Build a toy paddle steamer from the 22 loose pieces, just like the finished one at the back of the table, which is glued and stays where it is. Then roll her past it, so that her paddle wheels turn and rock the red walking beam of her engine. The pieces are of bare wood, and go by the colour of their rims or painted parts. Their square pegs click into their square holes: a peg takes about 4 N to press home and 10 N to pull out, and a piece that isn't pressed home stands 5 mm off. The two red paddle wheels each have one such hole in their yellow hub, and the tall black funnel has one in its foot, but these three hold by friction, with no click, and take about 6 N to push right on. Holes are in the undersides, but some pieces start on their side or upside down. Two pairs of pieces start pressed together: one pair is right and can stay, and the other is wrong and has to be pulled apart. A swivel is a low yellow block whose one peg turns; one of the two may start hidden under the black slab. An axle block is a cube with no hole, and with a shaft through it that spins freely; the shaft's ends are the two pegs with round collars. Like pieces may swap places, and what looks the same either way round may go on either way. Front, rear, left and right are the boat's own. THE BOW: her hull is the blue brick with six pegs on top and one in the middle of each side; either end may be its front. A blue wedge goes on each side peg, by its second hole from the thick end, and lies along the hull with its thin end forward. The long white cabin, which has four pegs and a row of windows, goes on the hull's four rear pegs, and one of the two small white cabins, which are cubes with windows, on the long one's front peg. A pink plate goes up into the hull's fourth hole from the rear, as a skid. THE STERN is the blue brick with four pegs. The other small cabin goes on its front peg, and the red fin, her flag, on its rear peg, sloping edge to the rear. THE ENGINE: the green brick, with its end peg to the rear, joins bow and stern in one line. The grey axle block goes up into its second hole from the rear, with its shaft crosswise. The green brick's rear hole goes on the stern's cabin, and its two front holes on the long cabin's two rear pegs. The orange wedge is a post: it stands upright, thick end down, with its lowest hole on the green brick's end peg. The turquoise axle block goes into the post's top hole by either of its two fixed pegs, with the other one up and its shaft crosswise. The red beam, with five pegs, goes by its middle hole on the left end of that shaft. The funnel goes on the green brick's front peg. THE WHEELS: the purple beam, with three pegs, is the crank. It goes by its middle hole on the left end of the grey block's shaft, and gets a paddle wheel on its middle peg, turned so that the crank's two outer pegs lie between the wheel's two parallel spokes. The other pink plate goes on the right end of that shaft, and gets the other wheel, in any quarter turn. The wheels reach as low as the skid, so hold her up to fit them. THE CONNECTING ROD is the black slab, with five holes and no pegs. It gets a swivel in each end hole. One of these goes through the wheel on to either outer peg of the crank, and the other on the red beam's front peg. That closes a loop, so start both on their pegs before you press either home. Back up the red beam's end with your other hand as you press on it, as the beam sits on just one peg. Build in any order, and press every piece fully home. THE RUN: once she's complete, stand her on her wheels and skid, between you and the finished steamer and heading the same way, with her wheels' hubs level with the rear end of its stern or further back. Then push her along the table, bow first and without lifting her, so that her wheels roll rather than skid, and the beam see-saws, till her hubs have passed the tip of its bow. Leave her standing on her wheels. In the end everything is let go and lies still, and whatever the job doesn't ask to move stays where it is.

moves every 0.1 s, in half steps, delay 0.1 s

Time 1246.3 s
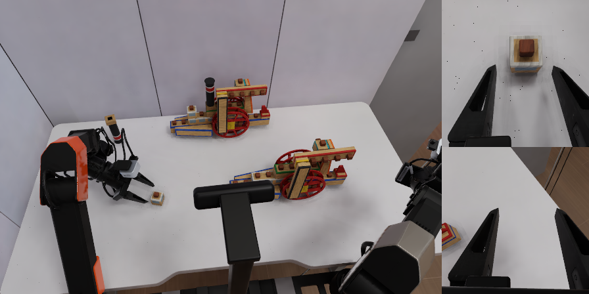C551 R624660361539554575588501453052 L448701365576563488483502402052

L523516495
L523516493
L523512495
L521510495
L510504497
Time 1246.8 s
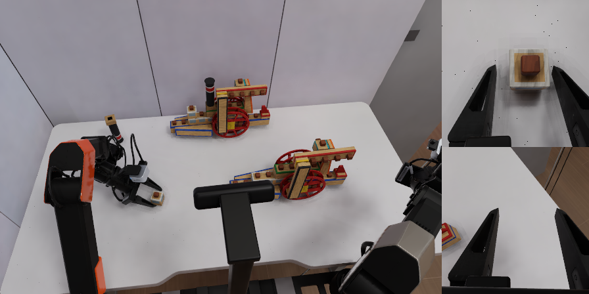C551 R624660361539554575588501453052 L454705364576563487483501402052

L504500497
hold
hold
L500496500
L500496500
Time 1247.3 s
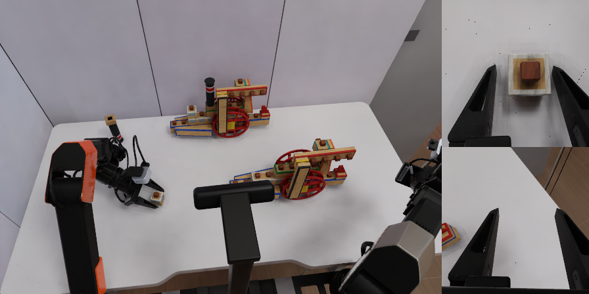C551 R624660361539554575588501453052 L455706364576563487482501402052

hold
hold
hold
hold
L500500500500498502460
L500500500500498502460
